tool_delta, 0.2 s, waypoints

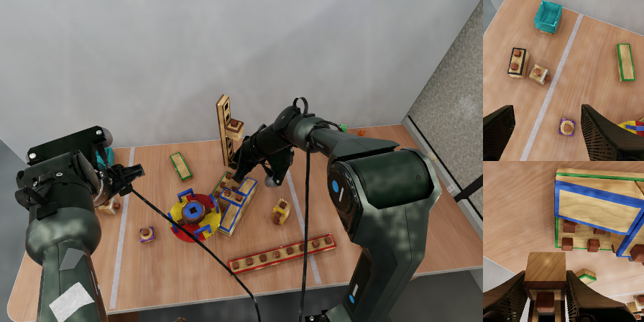R -11 576 431, -51 82 27, -42 4 -91, 31. L -263 458 271, -25 85 46, 88 0 48, 59. Camera 657, 0 80 60, 100 0 0

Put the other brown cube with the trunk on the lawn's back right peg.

R502513522498500505469 L500500500500500500501
